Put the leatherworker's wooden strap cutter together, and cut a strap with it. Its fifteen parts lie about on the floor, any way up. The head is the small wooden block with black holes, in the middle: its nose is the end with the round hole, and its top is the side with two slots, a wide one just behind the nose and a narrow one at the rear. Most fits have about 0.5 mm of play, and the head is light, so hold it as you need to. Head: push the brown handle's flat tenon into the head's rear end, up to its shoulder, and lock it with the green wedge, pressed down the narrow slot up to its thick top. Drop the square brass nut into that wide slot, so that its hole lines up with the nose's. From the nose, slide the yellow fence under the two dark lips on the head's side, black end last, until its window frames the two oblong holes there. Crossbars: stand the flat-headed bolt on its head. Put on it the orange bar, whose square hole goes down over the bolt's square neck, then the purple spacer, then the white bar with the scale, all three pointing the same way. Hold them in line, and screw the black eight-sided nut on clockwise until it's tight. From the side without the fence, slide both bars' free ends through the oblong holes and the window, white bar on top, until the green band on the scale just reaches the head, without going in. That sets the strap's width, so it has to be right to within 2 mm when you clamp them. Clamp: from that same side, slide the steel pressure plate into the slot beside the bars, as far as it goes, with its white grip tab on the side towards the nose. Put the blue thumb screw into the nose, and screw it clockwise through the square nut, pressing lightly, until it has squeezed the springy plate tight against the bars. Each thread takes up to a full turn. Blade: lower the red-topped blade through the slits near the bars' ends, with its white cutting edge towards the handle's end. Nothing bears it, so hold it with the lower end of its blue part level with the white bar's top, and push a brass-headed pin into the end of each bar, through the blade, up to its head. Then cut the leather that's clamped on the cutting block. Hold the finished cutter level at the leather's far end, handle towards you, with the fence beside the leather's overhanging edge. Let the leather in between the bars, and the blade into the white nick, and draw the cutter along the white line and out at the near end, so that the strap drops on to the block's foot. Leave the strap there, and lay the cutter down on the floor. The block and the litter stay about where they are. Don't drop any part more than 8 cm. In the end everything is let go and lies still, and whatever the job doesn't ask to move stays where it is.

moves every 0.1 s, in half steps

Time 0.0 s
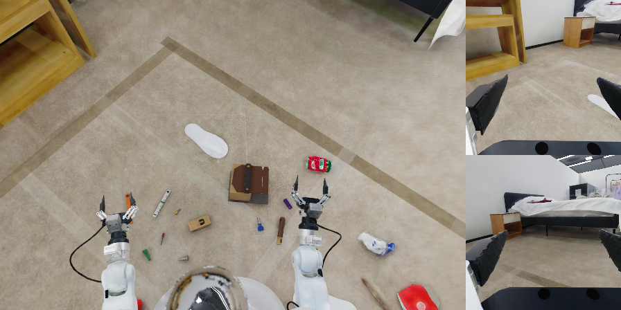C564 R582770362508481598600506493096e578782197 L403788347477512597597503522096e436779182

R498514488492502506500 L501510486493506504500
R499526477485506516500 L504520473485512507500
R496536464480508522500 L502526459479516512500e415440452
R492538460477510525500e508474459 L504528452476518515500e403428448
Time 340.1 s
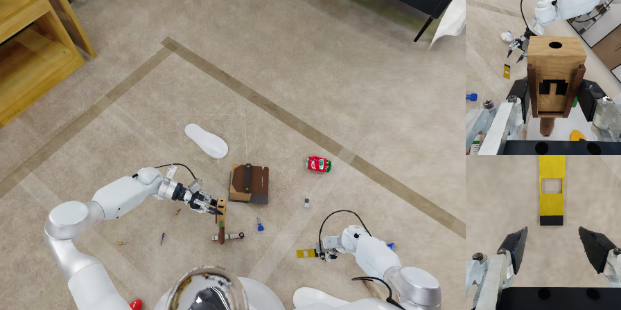C564 R613876307484599498494501600057e633728256 L504798328591526466491434425044e392725297

R504502499
R504502499
R504502499
hold
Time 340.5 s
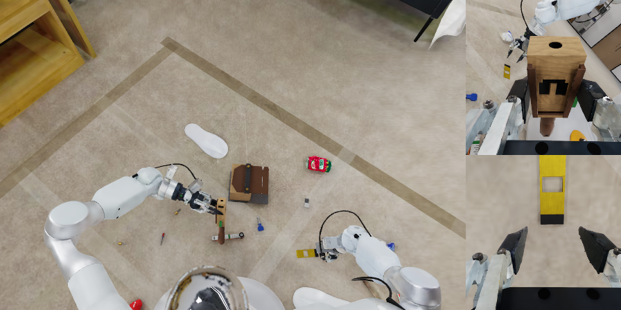C564 R613877306485599498494501600057e633729256 L504798328591526466491434425044e392725297

hold
hold
R500518503
R498534504
R494534502
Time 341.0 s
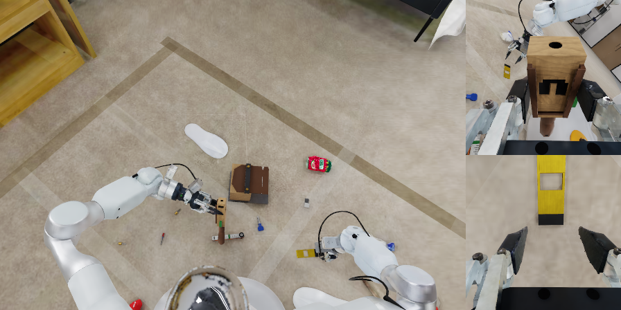C564 R613881307485599498494501600057e632731257 L504798328591526466491434425044e392725297

R494528500
R496524501
R497520500
R497516500
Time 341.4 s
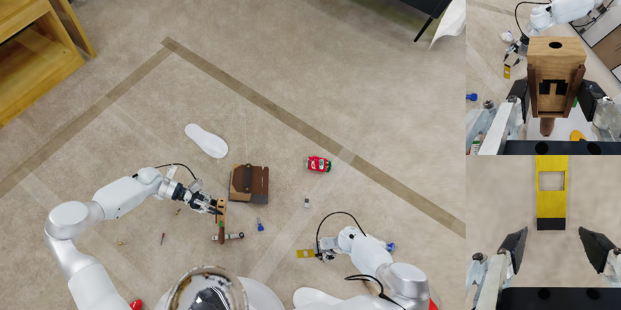C564 R613885307485599498493501600057e630734259 L504798328591526466491434425044e392725297

R497514500
R497514500
R497510500
R497508500
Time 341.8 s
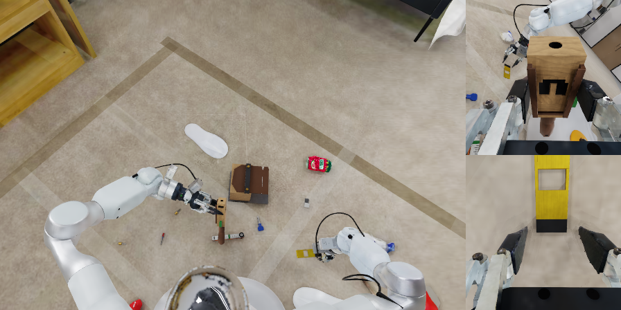C564 R613888307485599498493501600057e629736260 L504798328591526466491434425044e392725297

R497508500
R497506500
R497504500
R499504498
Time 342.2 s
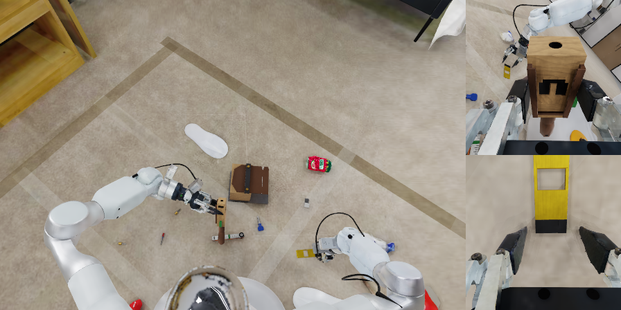C564 R613888307485599498494501600059e629737261 L504798328591526466491434425044e392725297

R499502498
R497502497
R497504497
R499504498
R499502498
R497502497
R497504497
R499504498
R499502498
R497502497
R497504497500498500460
R499504498500498500460
R497500503502500499460
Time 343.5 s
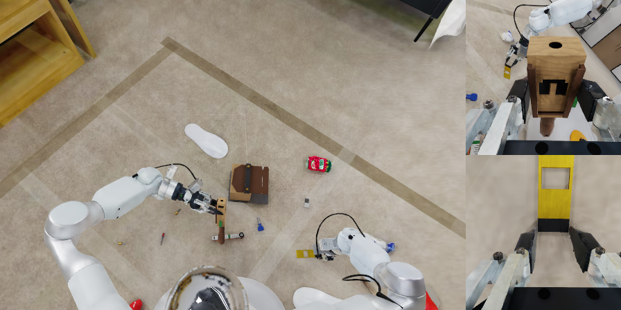C564 R613888306485599497494502600035e629736260 L504798328591526466491434425044e392725297

R500500500500500500465
R500500500500500500465
R500500500500500500465
hold
R498482501
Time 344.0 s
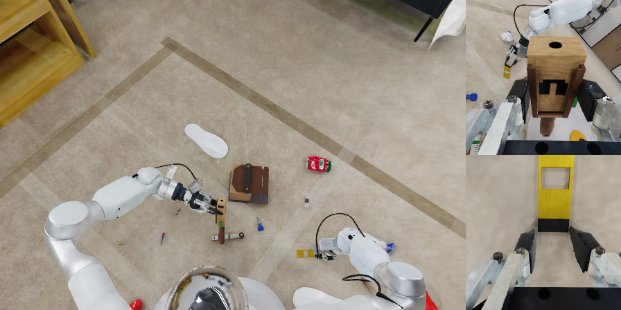C564 R613887306485599497494502600035e630735260 L504798328591526466491434425044e392725297

R498466501
R495432507504496502490
R491408511507494502490
R470410523516486507490
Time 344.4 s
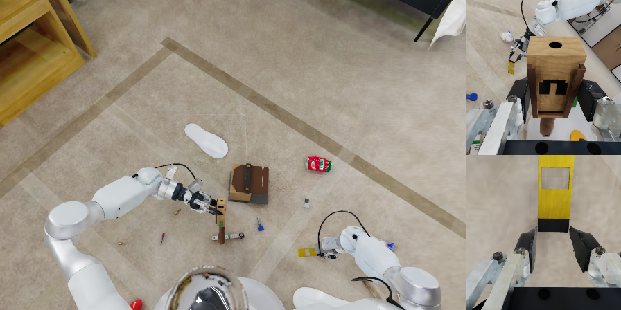C564 R612875307485599500490498599035e634727255 L504798328591526466491434425044e392725297

R449424533525476511490
R439432531526474509490
R441430532526474509490
R441430532526472512490
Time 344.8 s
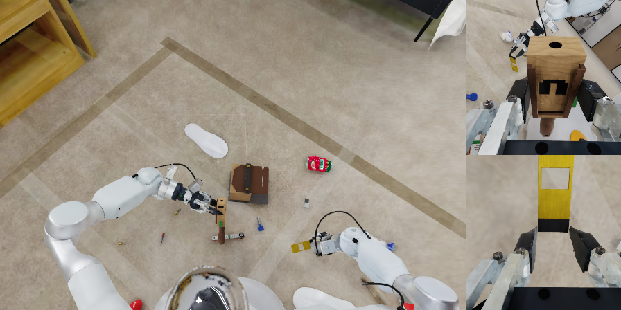C564 R600861314477596515471479593035e637719248 L504798328591526466491434425044e392725297

R446432533526474512490
R448432531526474509490
R445432531526474509490
R441430532525474511490
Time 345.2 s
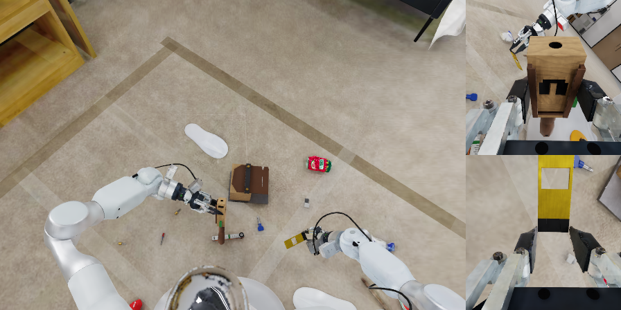C564 R589849321466590527456460580035e638714244 L504798328591526466491434425044e392725297

R443432532526474509490
R445430534526474509490
R447432530525474511490
R448432534528474511490
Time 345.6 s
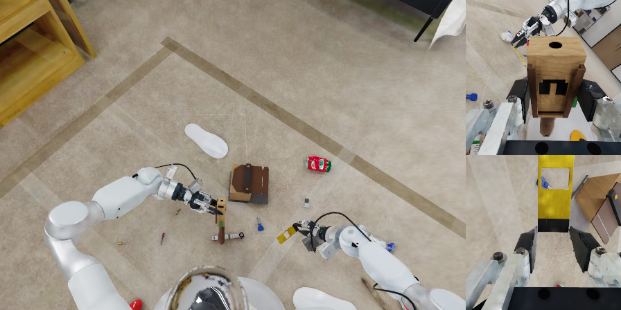C564 R578835328454582535445443561035e638711241 L504798328591526466491434425044e392725297

R448432531526474509490
R445432531526474509490
R445430534526474509490
R446432533526474509490
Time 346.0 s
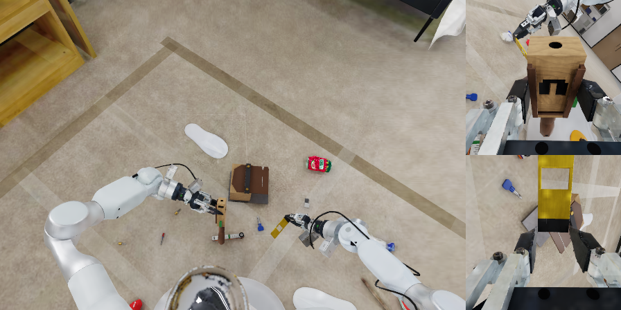C564 R567822334442571540440430538035e638711241 L504798328591526466491434425044e392725297

R448432534526474509490
R443432532525472511490
R445432534526472509490
R447434537526474509490
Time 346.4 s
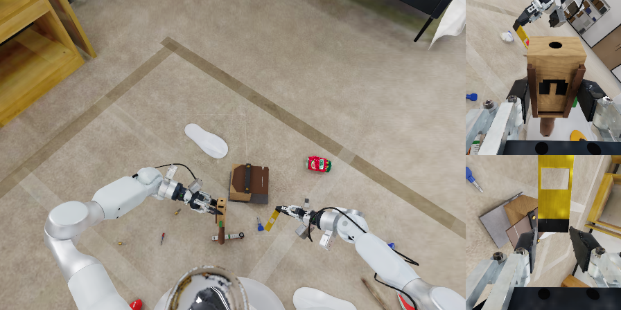C564 R555809340430560539440421512035e638712243 L504798328591526466491434425044e392725297

R446434535526474509490
R446432535526474509490
R448432534526474509490e494530524
R446432535526474509490e492534528
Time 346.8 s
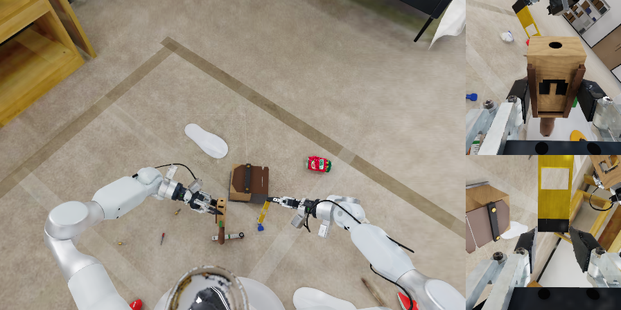C564 R544795346419548534445418485035e637716248 L504798328591526466491434425044e392725297

R445434534526474512490
R445434534526474512490
R449434536526474509490
R447432537526474509490
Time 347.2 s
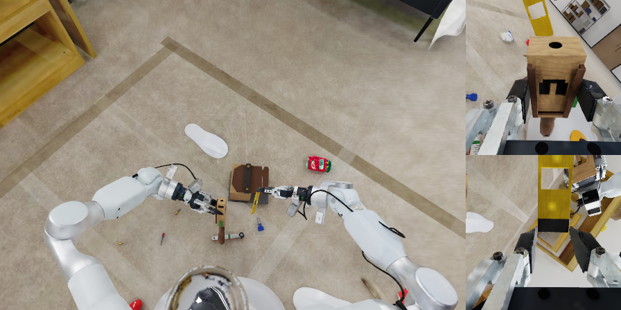C564 R533782351410536524457419460035e634722256 L504798328591526466491434425044e392725297

R446430538526474509490
R446432535526474509490
R446430535528474511490
R445432537528474511490
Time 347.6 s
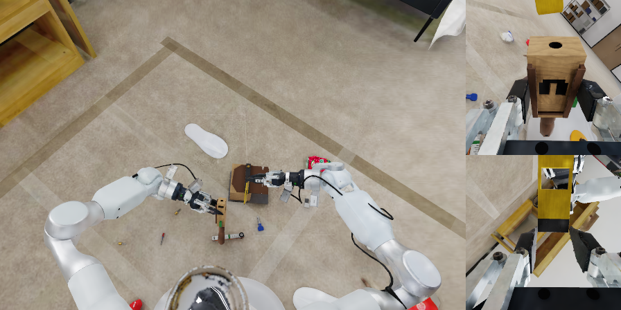C564 R522769357404527512472427438035e629727268 L504798328591526466491434425044e392725297

R443432538526474509490e463498576
R437450530519482507490e465494569
R432472521514488504490
R430484510511488504490
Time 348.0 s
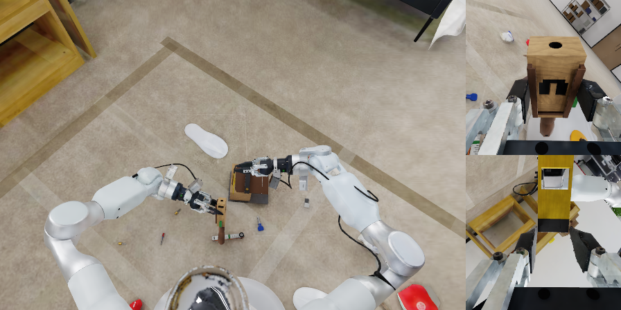C564 R511761362402521503483434427035e623727280 L504798328591526466491434425044e392725297

R434498503505492503490
R445508497
R457514492
R464512491
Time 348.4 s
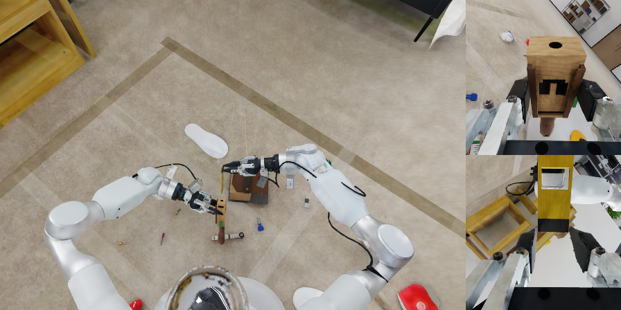C564 R500762362402520501486436425035e619730285 L504798328591526466491434425044e392725297

R476506494e495492510
R487508490e501490504
R495512488
R497512487
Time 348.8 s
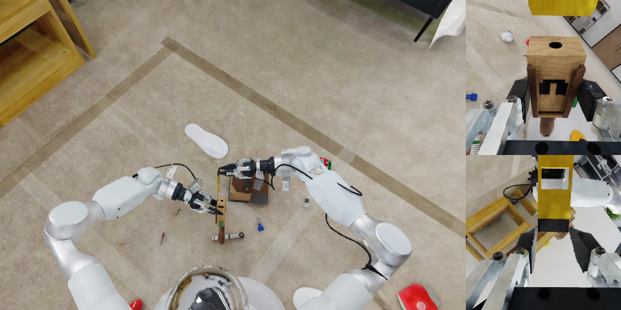C564 R496765360402520500487436425035e618729286 L504798328591526466491434425044e392725297

R499512490
R499510490
R499512490
R499512490
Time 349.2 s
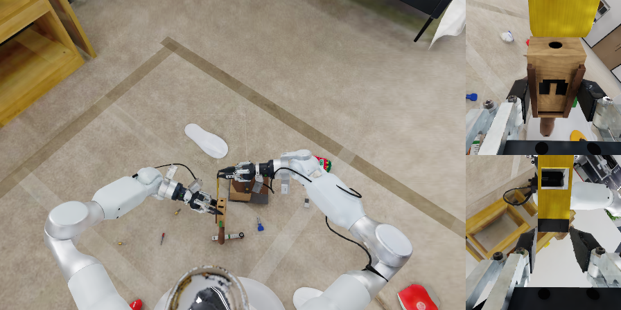C564 R496766358402520500487436425035e618730285 L504798328591526466491434425044e392725297

R499508493
hold
hold
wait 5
R499504498
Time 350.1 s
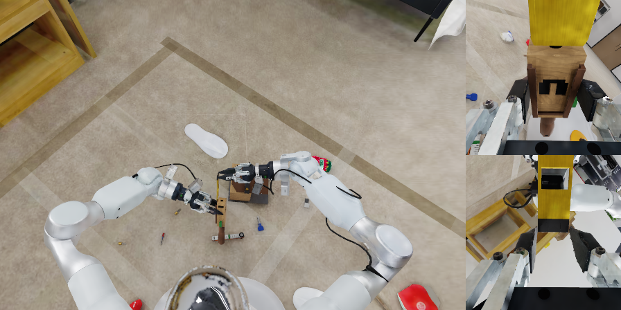C564 R496768357402520500486436425035e619730285 L504798328591526466491434425044e392725297

R498508494500502497490
R498512491
R498506491
R501508492
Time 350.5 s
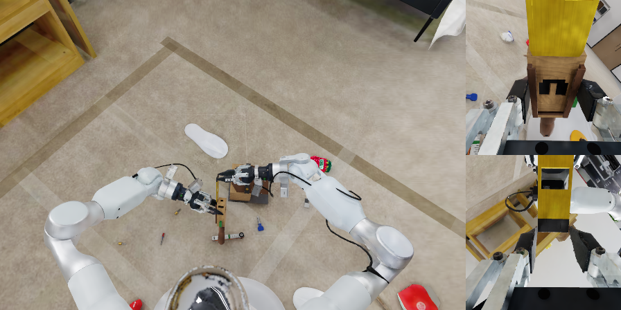C564 R495769356402521501485436425035e619730284 L504798328591526466491434425044e392725297

R502510490
R502508493
R500506497
hold
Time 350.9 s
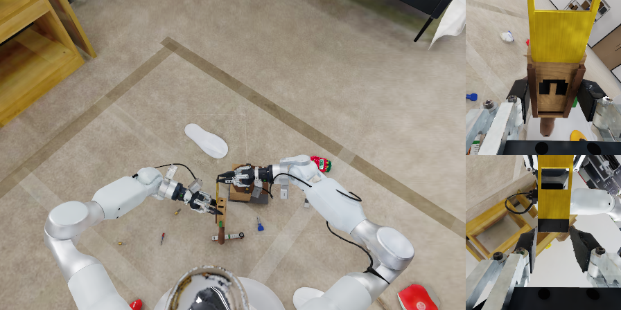C564 R495770355402521501485436425035e620731283 L504798328591526466491434425044e392725297

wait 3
R502502499
R503502497
R502504496
R502504496
R500506494
R500506494
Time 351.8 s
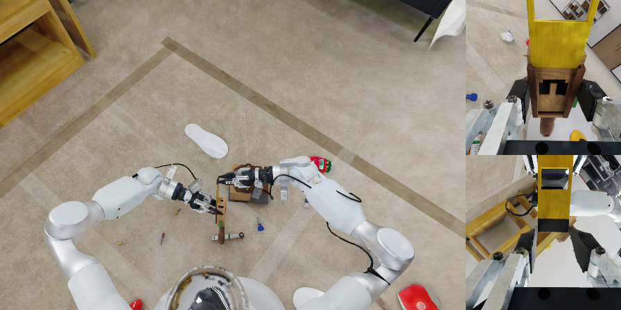C564 R496771354402521501485436425035e620731283 L504798328591526466491434425044e392725297

R500508494
R499508493
R500506494
R502504496
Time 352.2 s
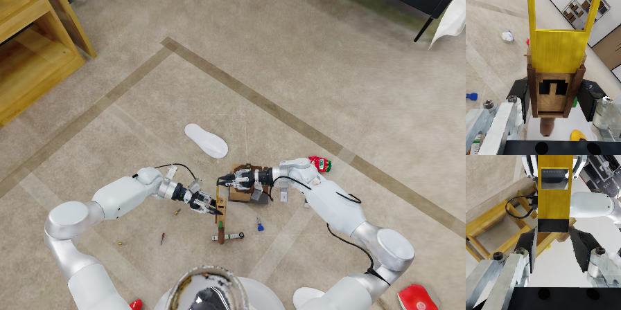C564 R495772353402521501485436425035e620731282 L503798328591526466491434425044e392725297

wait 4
R498508494499498498490
R497514490499496498490
R496522483
R496528480
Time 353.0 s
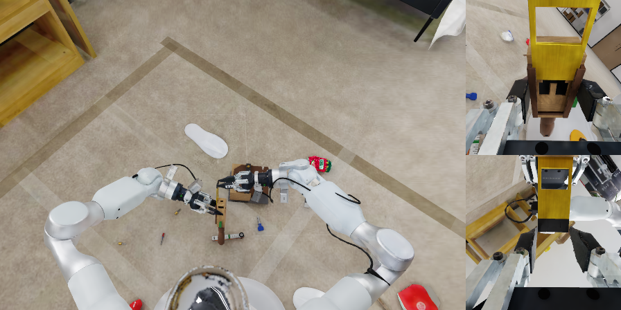C564 R495775351402522500486436425035e620732282 L503798328591526466491434425044e392726297

R496528477
R500526479
R500524479
R500522482
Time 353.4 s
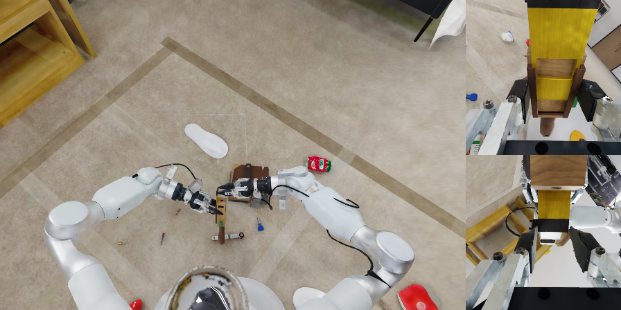C564 R495780346402522499486436425035e621733280 L504798328591526467491434425044e392725297

R501514489
R499512490
R499512490
R499512490
